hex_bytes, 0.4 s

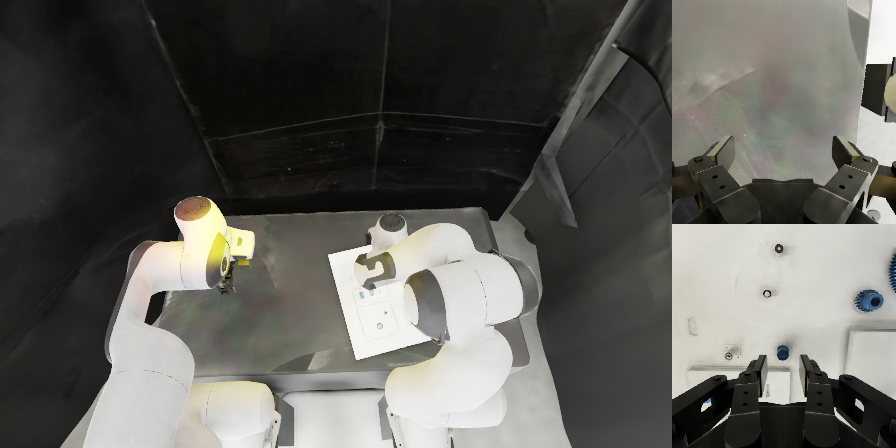R 133 1165 512, 0 100 -1, 97 0 26, 30. L -297 911 400, -2 100 1, 3 1 -100, 85. Camera 1222, -2 85 52, 100 2 0

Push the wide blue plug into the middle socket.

800803883800800800A61800800800800800800005
